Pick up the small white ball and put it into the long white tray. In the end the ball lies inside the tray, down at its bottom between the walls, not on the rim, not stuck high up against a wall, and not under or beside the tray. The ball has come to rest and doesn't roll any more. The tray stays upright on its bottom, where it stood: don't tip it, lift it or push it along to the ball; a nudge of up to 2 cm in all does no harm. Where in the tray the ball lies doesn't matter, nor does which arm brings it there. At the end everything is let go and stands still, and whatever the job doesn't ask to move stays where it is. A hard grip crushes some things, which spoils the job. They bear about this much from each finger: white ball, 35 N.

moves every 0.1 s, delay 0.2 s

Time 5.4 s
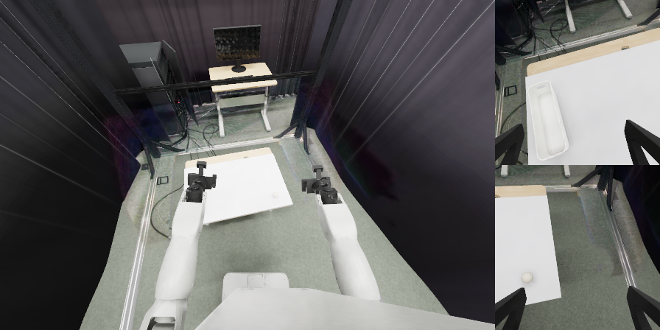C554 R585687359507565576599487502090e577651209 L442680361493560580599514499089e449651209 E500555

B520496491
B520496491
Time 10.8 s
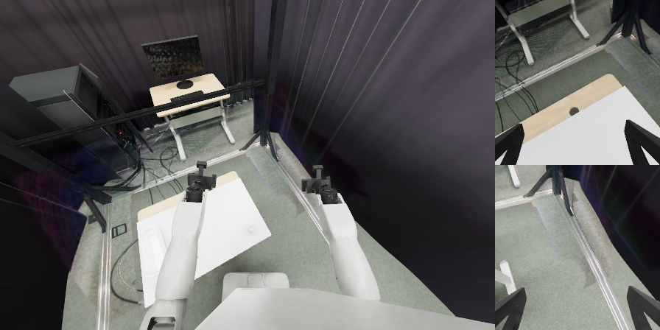C554 R585687359507565576599487502090e577651209 L442680361493560580599514499089e449651209 E500555

hold
hold
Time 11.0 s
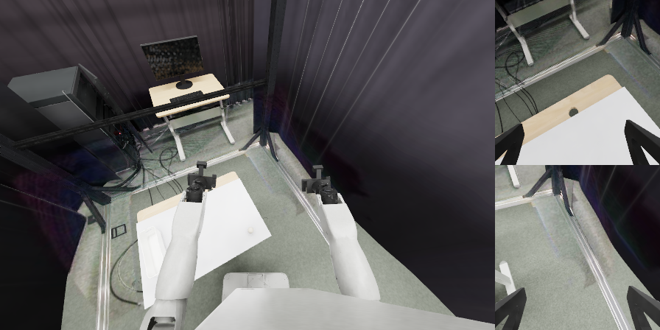C554 R585687359507565576599487502090e577651209 L442680361493560580599514499089e449651209 E500555

L506504500499502500500e500500501
L521515500497506500500e498500503
L543530499494512501500e497500505
L564547495491518501500e495499508
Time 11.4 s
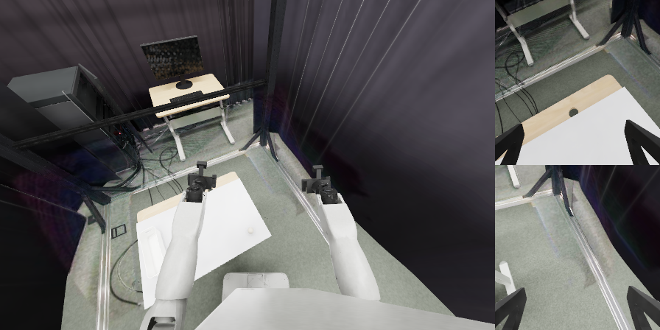C554 R585687359507565576599487502090e577651209 L444682361494561579599514496089e449651210 E500555

L572558488488522502500e493499511
L573567477486525504500e490499512
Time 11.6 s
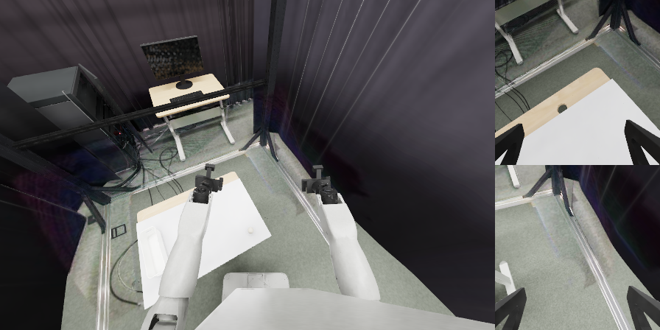C554 R585687359507565576599487502090e577651209 L458691360504566575598514483089e448651211 E500555

L570575464485526506500e489498512
L562580451484527507500e488498512
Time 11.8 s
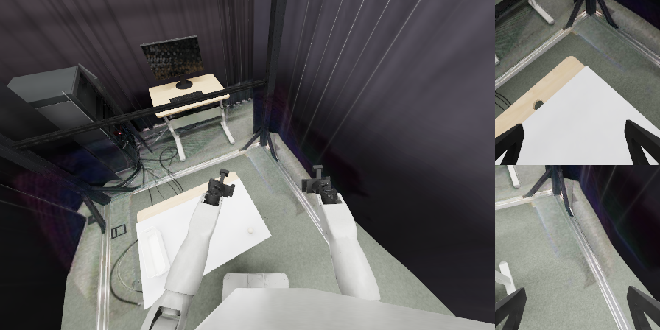C554 R585687359507565576599487502090e577651209 L474704355515573567593513465089e447650213 E500555

L549582441482527508500e488498512
L532579435482525510500e487497512
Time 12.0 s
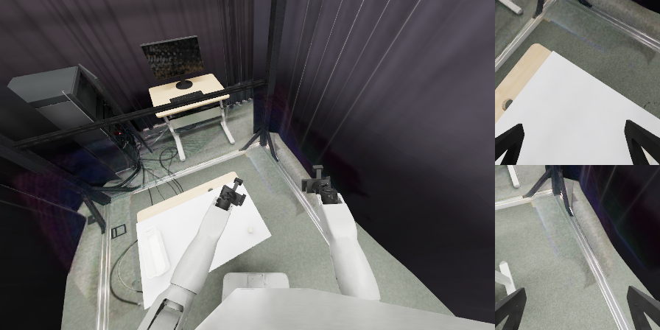C554 R585687359507565576599487502090e577651209 L490720345524580554583511446089e445650215 E500555

L515572435484523510500e487497511
L503561439485520510500e487497510
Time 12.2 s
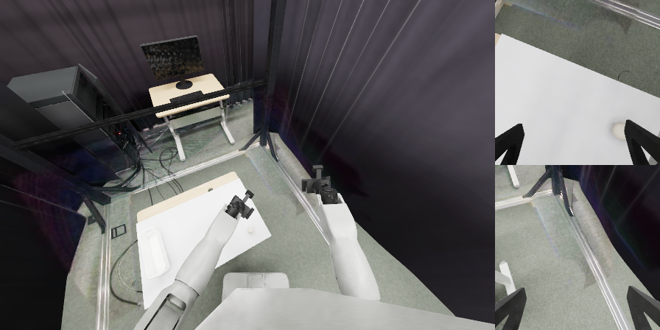C554 R585687359507565576599487502090e577651209 L499736331527588538571508430089e443650217 E500555

L492551446487516509500e489497508
L487536461491512507500e491498507
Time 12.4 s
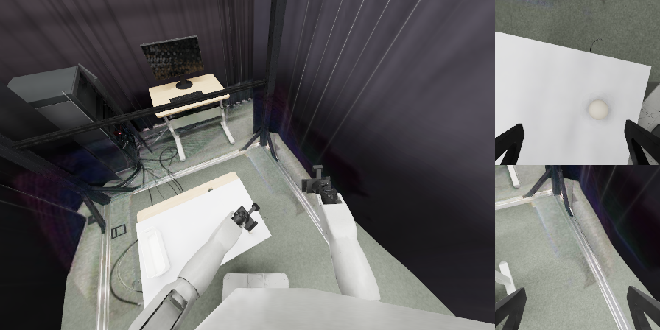C554 R585687359507565576599487502090e577651209 L502749317527593524559504420089e441649218 E500555

L489521478495507505500e494498505
L493508494498503502500e497499504
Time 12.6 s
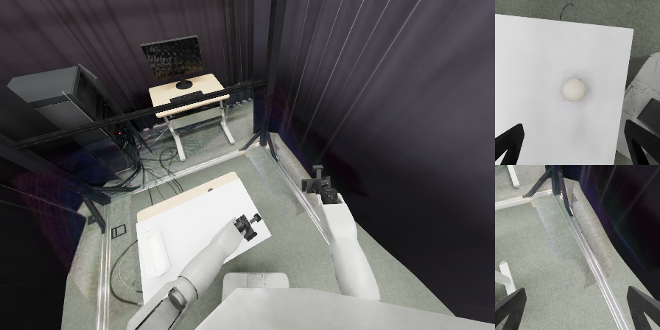C554 R585687359507565576599487502090e577651209 L500757307524596515552500414089e440649219 E500555

L497500502
L500498503
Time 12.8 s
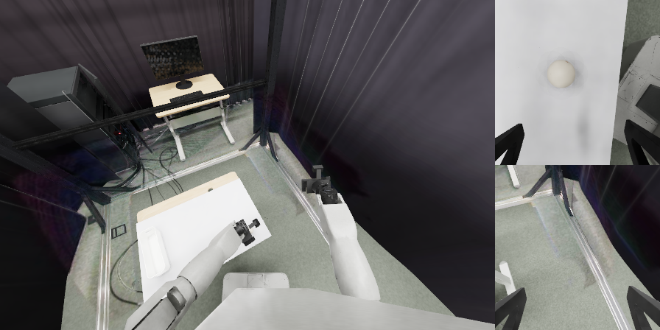C554 R585687359507565576599487502090e577651209 L497760305521597512550500413089e439649220 E500555

hold
hold
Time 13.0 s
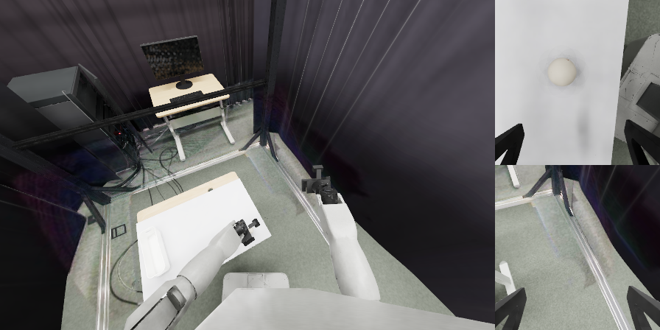C554 R585687359507565576599487502090e577651209 L497760305522597512550500413089e439649220 E500555

hold
hold
hold
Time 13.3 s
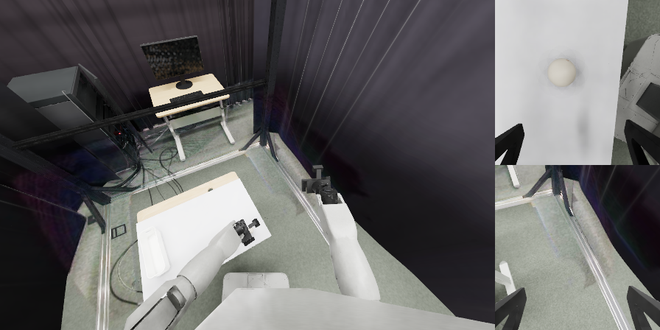C554 R585687359507565576599487502090e577651209 L498760305522597512550499413089e439649220 E500555

L505510510500500500495
L510520520500500500495
L509519521500499501494
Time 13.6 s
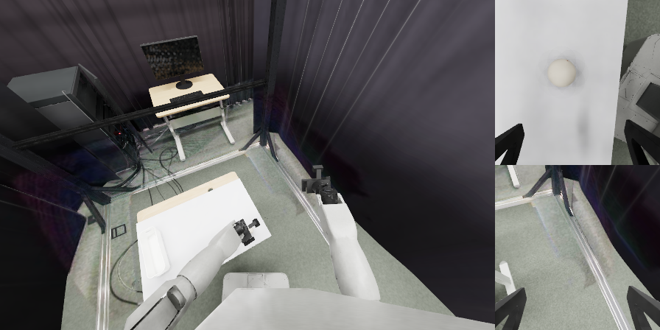C554 R585687359507565576599487502090e577651209 L497761306522597512549500413087e440649222 E500555

L516517518501499500492
L515520514501500499492
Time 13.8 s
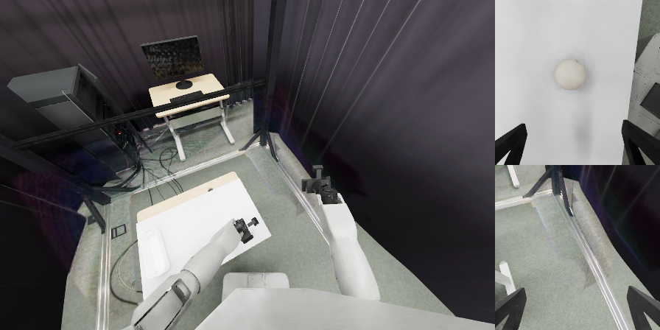C554 R585687359507565576599487502090e577651209 L497766310521597511550499413083e444649226 E500555

L511525508500500500493
L507518507
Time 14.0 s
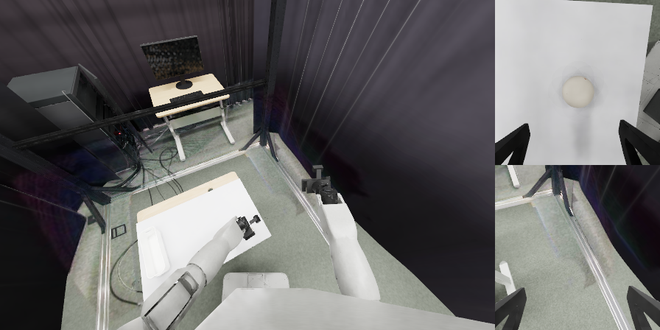C554 R585687359507565576599487502090e577651209 L501769313523597512550499413075e449649231 E500555

L506513506501499501492
L506511504501500501492
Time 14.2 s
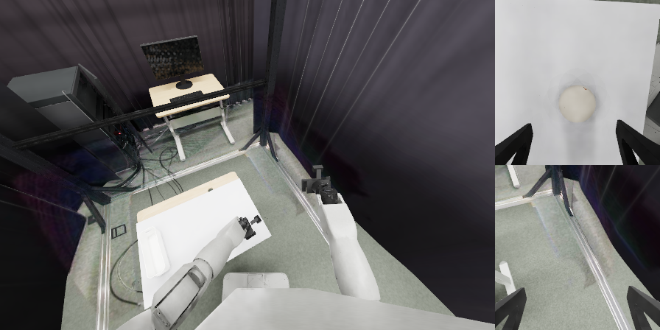C554 R585687359507565576599487502090e577651209 L501774314522597511550498413072e454648234 E500555

L507510504501500500494
L506509503
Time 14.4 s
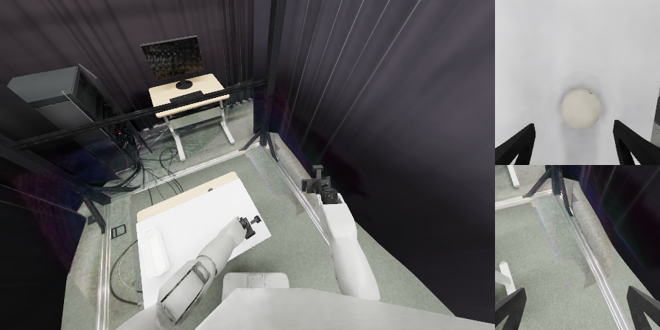C554 R585687359507565576599487502090e577651209 L502776314522597511550499413065e457648237 E500555

L504508503
L503507502
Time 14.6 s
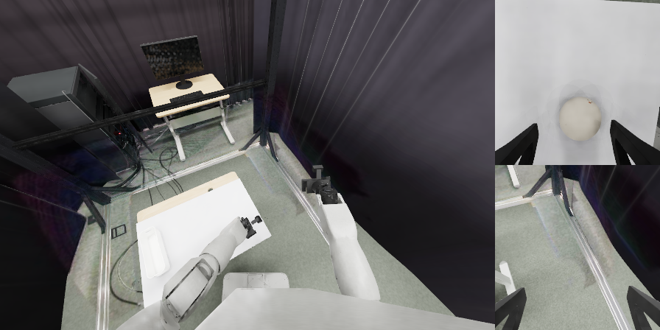C554 R585687359507565576599487502090e577651209 L502777315523597511550499413064e459647239 E500555

L504507503
L504507503
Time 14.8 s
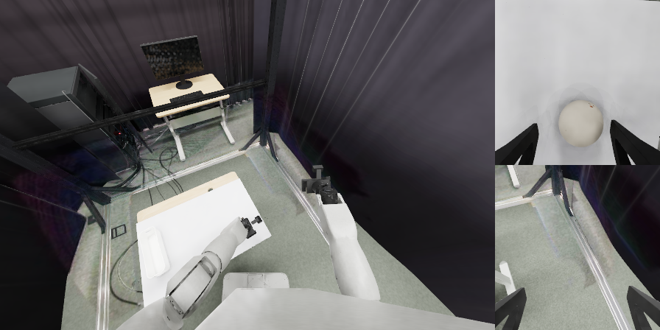C554 R585687359507565576599487502090e577651209 L503779315522597511550499413064e461647240 E500555

L504504503501499501495
L504501502501500501495
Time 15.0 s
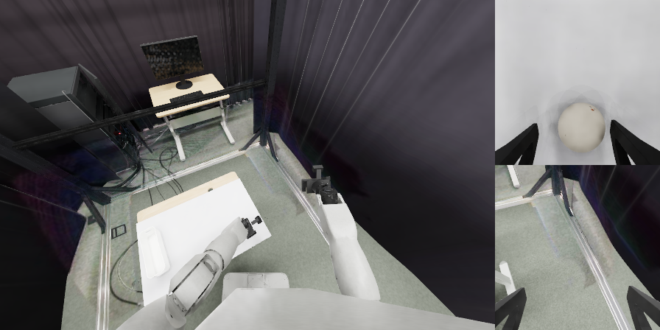C554 R585687359507565576599487502090e577651209 L503781315522597511550499413064e463646242 E500555

L502500501501500501492
L501500501501500500492
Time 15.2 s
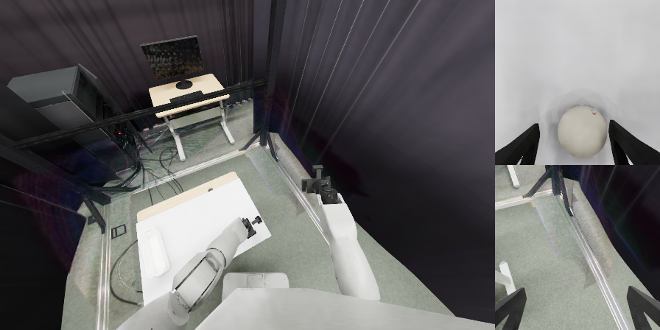C554 R585687359507565576599487502090e577651209 L503781315522597512550499413059e465646243 E500555

L501500501501500500492
L500501500500499501492
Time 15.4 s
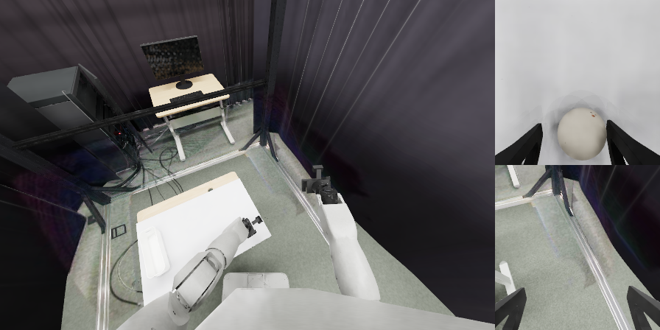C554 R585687359507565576599487502090e577651209 L503781315522597512550499413052e465646243 E500555

L500501500500499501492
L503499501500500500492
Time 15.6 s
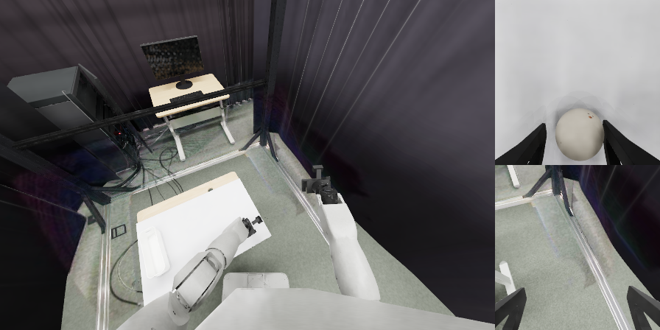C554 R585687359507565576599487502090e577651209 L503781316522597512550500413046e465646243 E500555

L502499500500500500492
L500500500500500500492
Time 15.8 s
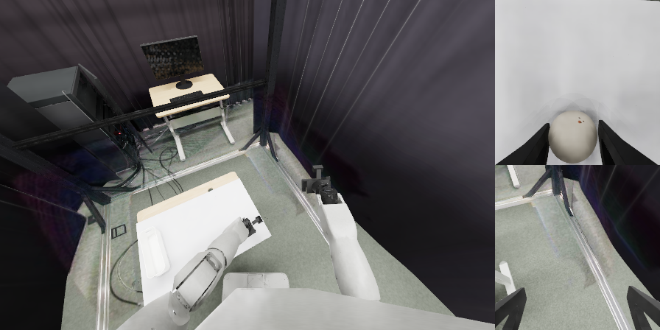C554 R585687359507565576599487502090e577651209 L504781316522597512550500413040e465646243 E500555

L499501499500500500492
L499501499500500500495
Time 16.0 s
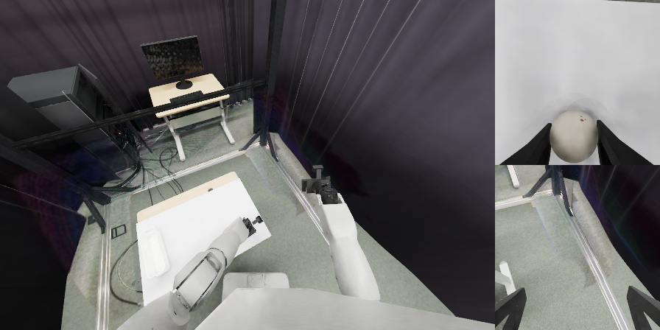C554 R585687359507565576599487502090e577651209 L504781316522597512550500413039e465646243 E500555

L500500500500500500495
L500500500500500500506
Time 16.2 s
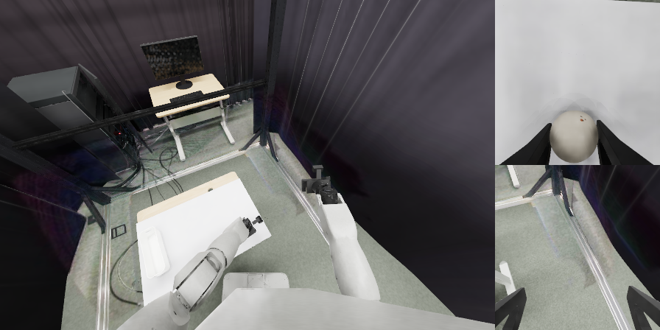C554 R585687359507565576599487502090e577651209 L504781316522597512550500413039e465646243 E500555

hold
hold
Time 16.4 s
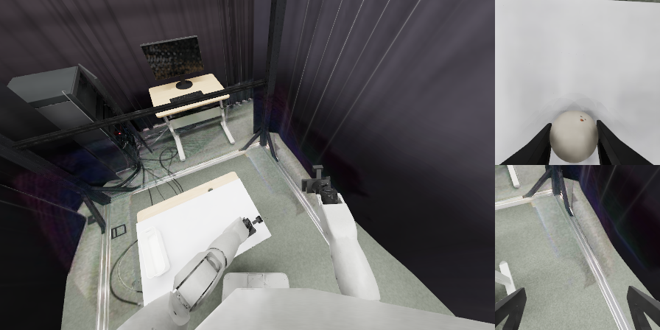C554 R585687359507565576599487502090e577651209 L504781316522597512550500413039e465646243 E500555

hold
L497488500
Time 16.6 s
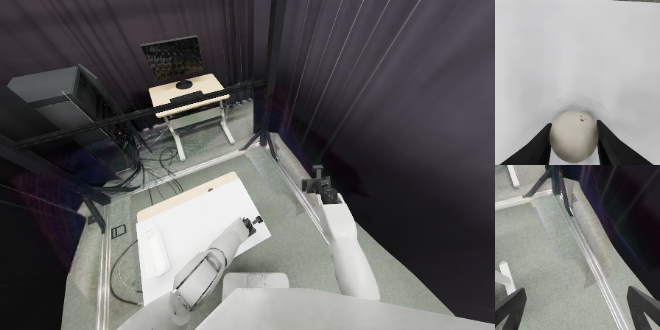C554 R585687359507565576599487502090e577651209 L504781316522597512550500413039e465646242 E500555

L496478499
L493466497
L488477491
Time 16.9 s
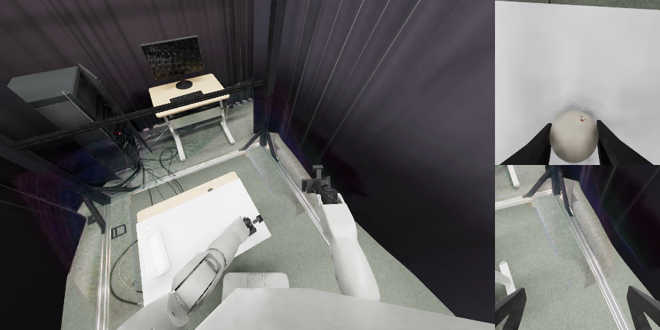C554 R585687359507565576599487502090e577651209 L506775319523596514550501413039e461647239 E500555

L477472486
L472461486
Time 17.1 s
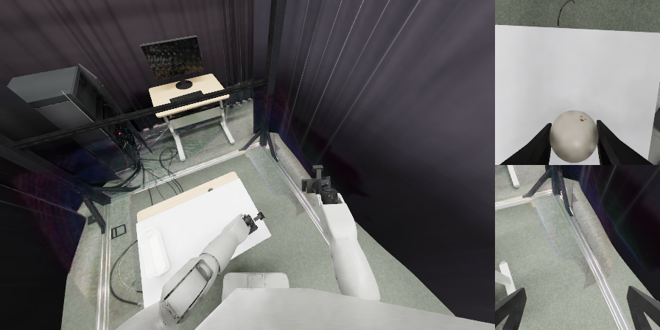C554 R585687359507565576599487502090e577651209 L505769318523596515550501413039e454648235 E500555

L471448488
L464449488
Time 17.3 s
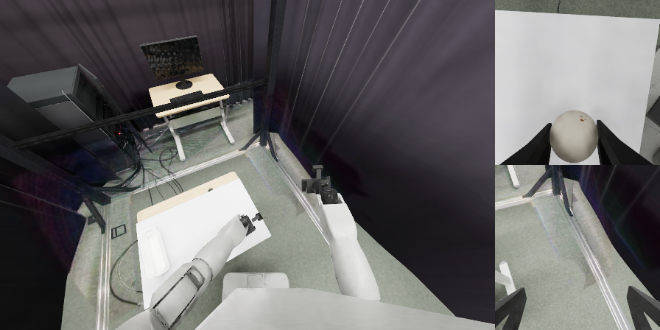C554 R585687359507565576599487502090e577651209 L502762315522597513549500413039e446648229 E500555

L474471491
L488492493
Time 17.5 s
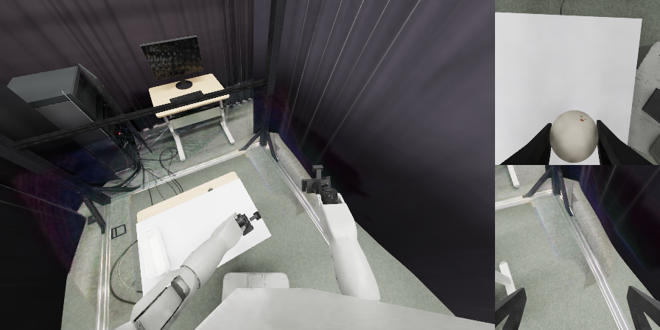C554 R585687359507565576599487502090e577651209 L496751314522597514550501413039e436648224 E500555

L498503494
L505501495
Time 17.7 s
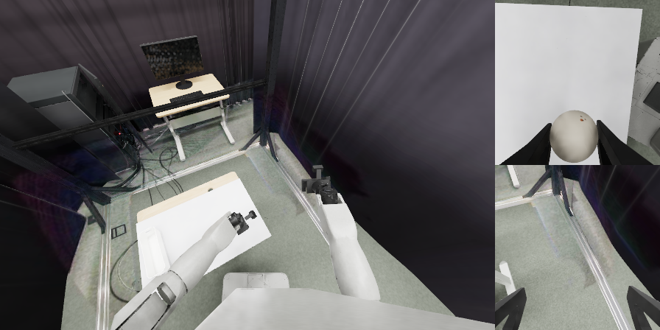C554 R585687359507565576599487502090e577651209 L490749314521597514550502413039e432647222 E500555

L504500497
hold
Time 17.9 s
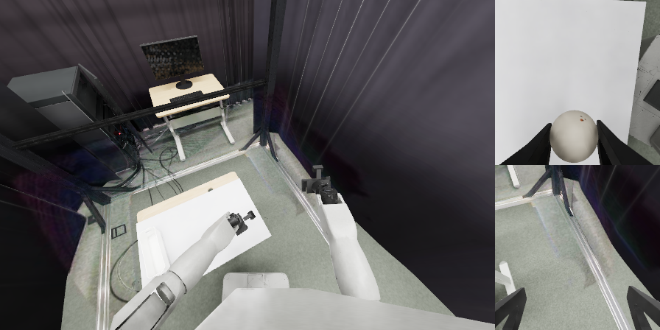C554 R585687359507565576599487502090e577651209 L491750313521597513550501413039e432647222 E500555

hold
hold
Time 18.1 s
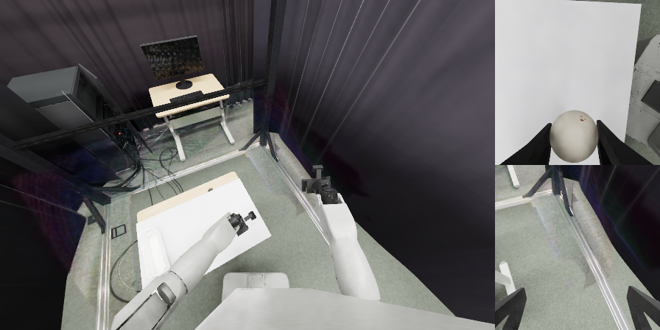C554 R585687359507565576599487502090e577651209 L492750312521597513550500413039e432647222 E500555

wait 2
L495501499e498500498
L484504497500499500500e495499495
L468509493499498501500e489498489
L448515488499498502500e483496484
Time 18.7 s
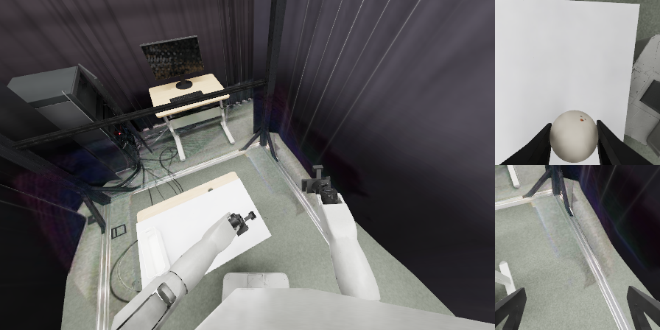C554 R585687359507565576599487502090e577651209 L492750312522597512550499414039e431647221 E500555

L429518484499498503500e477494479
L413520476498497504500e473492474
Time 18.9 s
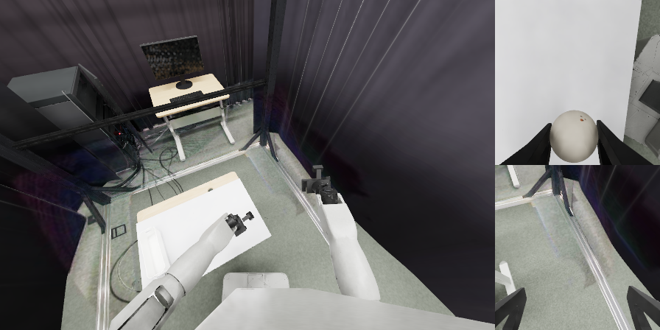C554 R585687359507565576599487502090e577651209 L485751311523597513551499414039e429646219 E500555

L404520469497497505500e470490472
L398517464496498505500e468488470
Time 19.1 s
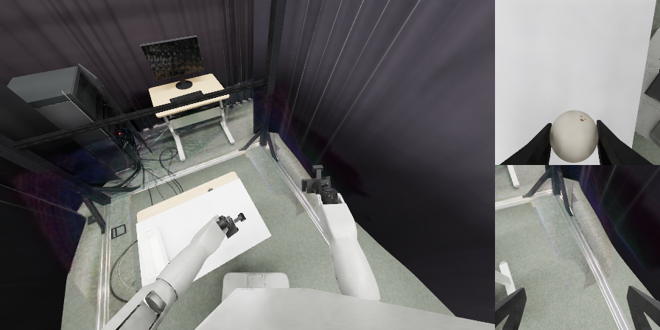C554 R585687359507565576599487502090e577651209 L469754308521597512554499416039e425645214 E500555

L393513460496499506500e467485470
L389506458497500507500e466482470
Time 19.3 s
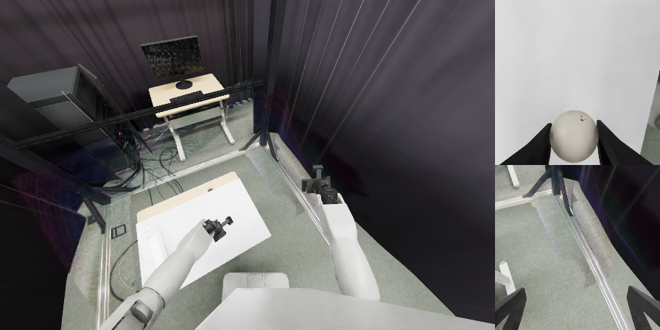C554 R585687359507565576599487502090e577651209 L451757302518598510555499417039e419643209 E500555

L389500455497501507500e466480470
L392495453496501507500e467479472
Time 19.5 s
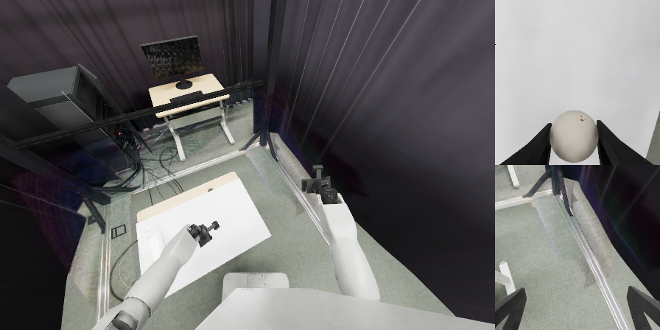C554 R585687359507565576599487502090e577651209 L430757296515599509556500417039e413640203 E500555

L397491454495502507500e469478475
L406486458496503507500e471478478
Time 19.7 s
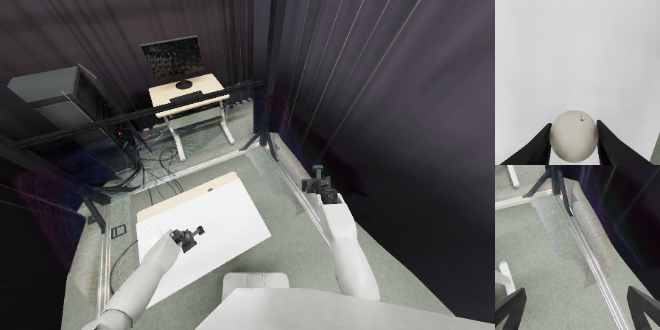C554 R585687359507565576599487502090e577651209 L409756288510599507556500417039e407636198 E500555

L415483463496503506500e474478481
L427482466496502505500e478480484
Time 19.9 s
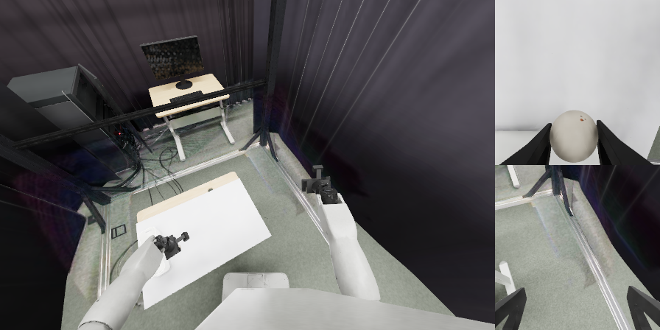C554 R585687359507565576599487502090e577651209 L390754280506600504555500416039e401632194 E500555

L441483473497502505500e482483487
L457486480498503504500e487487490
